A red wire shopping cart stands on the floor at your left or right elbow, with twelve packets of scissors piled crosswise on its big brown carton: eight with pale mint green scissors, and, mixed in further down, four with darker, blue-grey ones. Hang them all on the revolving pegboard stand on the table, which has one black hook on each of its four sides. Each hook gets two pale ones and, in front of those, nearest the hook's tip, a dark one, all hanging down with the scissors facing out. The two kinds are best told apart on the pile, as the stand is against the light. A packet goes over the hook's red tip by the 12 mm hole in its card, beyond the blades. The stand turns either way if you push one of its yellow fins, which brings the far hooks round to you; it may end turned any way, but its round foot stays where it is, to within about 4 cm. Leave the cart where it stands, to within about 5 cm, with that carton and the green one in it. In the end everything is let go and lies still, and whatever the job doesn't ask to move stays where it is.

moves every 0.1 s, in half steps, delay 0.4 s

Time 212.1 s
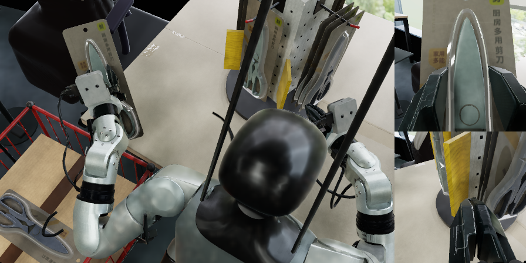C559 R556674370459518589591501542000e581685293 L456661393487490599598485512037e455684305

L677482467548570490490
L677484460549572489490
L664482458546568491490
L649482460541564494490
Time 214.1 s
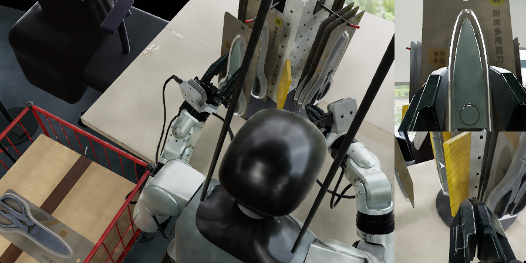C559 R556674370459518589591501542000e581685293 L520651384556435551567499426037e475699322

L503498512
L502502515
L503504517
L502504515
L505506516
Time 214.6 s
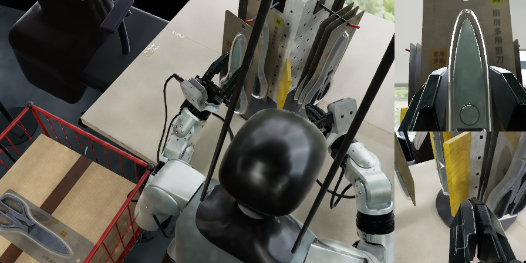C559 R556674370459518589591501542000e581685293 L521651385556435551567499426037e476699323

L505506516
L506504513
L506506510
L509506511
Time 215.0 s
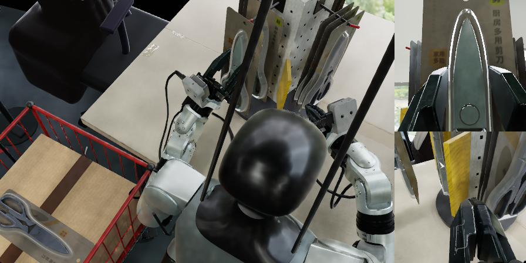C559 R556674370459518589591501542000e581685293 L521651388556435552567498426037e477699325

L508506509
L510506508
L511506510
L510506508
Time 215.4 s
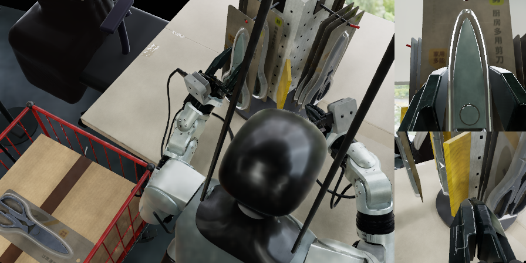C559 R556674370459518589591501542000e581685293 L522652390556435552567499426037e478699326

L510506508
L511506510
L511504510
L511504510
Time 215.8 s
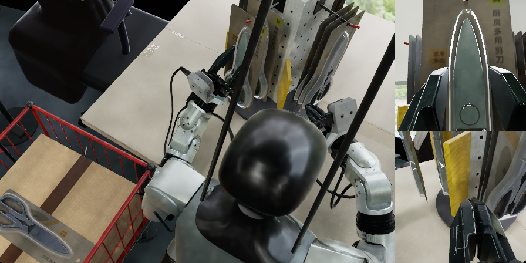C559 R556674370459518589591501542000e581685293 L524653391556435552567499426037e479699328

L512504509
L512502509
L513502511
L513500511
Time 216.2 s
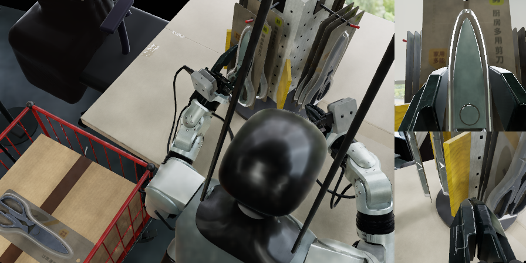C559 R556674370459518589591501542000e581685293 L525653393556435552567499426037e481699329

L513500511
L512500512
L512500512
L509500506
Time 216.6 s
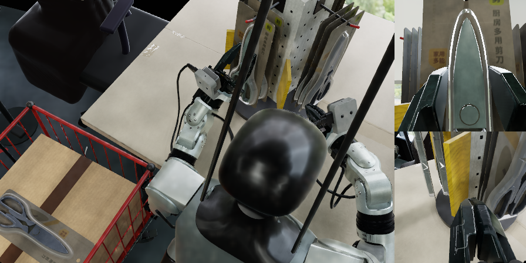C559 R556674370459518589591501542000e581685293 L528653394556435552567499426037e483699331

L505502504
hold
hold
hold
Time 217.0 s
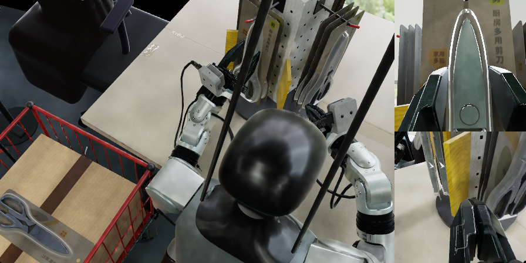C559 R556674370459518589591501542000e581685293 L529654396556436552567499426037e484698332

hold
hold
hold
hold
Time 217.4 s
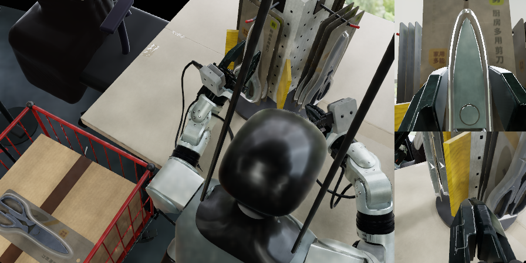C559 R556674370459518589591501542000e581685293 L530654396556436552567499426037e484698332

L500498500500502500523
L500500500500502500523
L500500500500500500520
hold
hold
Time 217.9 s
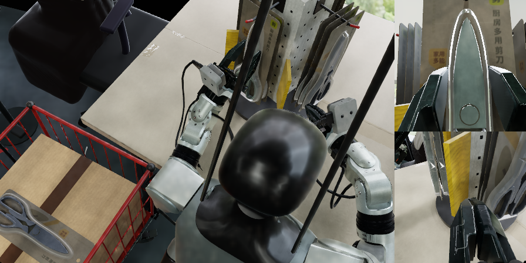C559 R556674370459518589591501542000e581685293 L530654396556435552567499426038e484698332

hold
hold
L472502477
L445502452
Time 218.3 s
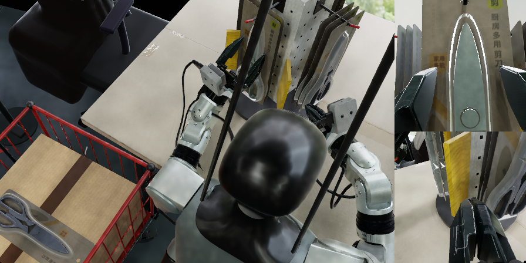C559 R556674370459518589591501542000e581685293 L530653396556435551567500426059e483698331

L431514441499492514500
L435522444501486525500
L448550461501474548500
L458568477502466564500
L453580484505464577500
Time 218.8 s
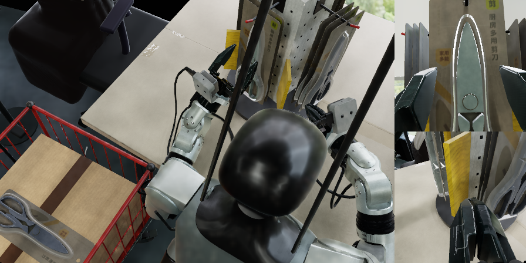C559 R556674370459518589591501542000e581685293 L523656390558439554569500427059e477698325

L444584485508464582500
L422582475511466583500
L407576467513470583500
L383562454513476583500
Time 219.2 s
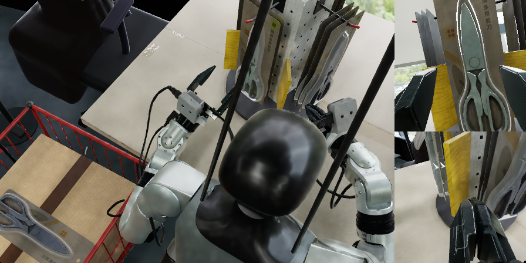C559 R556674370459518589591501542000e581685293 L512671384566465567575528440059e465694310

L367554450512480584500
L352540442502484581500
L346526439497486577500
L342516437488488573500
